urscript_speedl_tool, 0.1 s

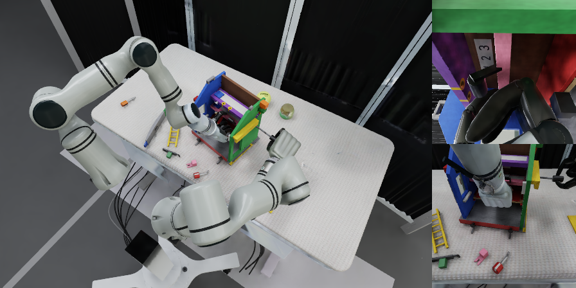R 214 847 581, -33 55 77, 61 -50 62, 18, tips -15 99 106, -32 116 132, -29 87 77, -41 86 60, -60 81 54. L 40 845 698, 25 -3 97, 2 100 3, 11, tips 14 97 105, 40 108 134, 36 84 80, 48 85 63, 64 81 53. Camera 976, 0 83 55, 100 0 0

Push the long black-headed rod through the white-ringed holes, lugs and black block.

speedl(in_tool([0.017, -0.005, 0.025, 0.00, 0.00, 0.00]), a=5) # right
rq_move(255) # right
set_thumb([0.000, 0.000, 0.000]) # right
set_index([0.000, 0.000, 0.000]) # right
set_middle([0.000, 0.000, 0.000]) # right
set_ring([0.000, 0.000, 0.000]) # right
set_little([0.000, 0.000, 0.000]) # right
speedl(in_tool([0.000, 0.000, 0.000, 0.00, 0.00, 0.00]), a=5) # left
rq_move(255) # left
set_thumb([0.000, 0.000, 0.000]) # left
set_index([0.000, 0.000, 0.000]) # left
set_middle([0.000, 0.000, 0.000]) # left
set_ring([0.000, 0.000, 0.000]) # left
set_little([0.000, 0.000, 0.000]) # left
